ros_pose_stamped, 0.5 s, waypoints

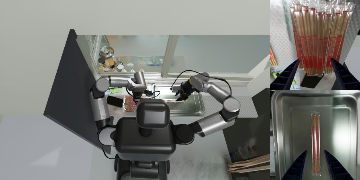R 345 -267 76, 0 31 -95, 100 0 -1, 41. L 329 66 63, -1 13 -99, -99 -11 0, 74. Camera -187 36 1195, 47 3 -88, 2 -100 -2
right_pose: {position: {x: 0.3445, y: -0.2675, z: 0.0758}, orientation: {x: -0.699, y: -0.697, z: -0.109, w: 0.113}}
right_gripper: {position: 0.0407}
left_pose: {position: {x: 0.3289, y: 0.0656, z: 0.0634}, orientation: {x: -0.745, y: 0.664, z: 0.047, w: 0.044}}
left_gripper: {position: 0.0743}

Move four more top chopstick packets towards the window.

right_pose: {position: {x: 0.3454, y: -0.2698, z: 0.0867}, orientation: {x: -0.699, y: -0.697, z: -0.111, w: 0.112}}
right_gripper: {position: 0.0416}
left_pose: {position: {x: 0.3289, y: 0.0648, z: 0.0626}, orientation: {x: -0.745, y: 0.664, z: 0.046, w: 0.044}}
left_gripper: {position: 0.0754}
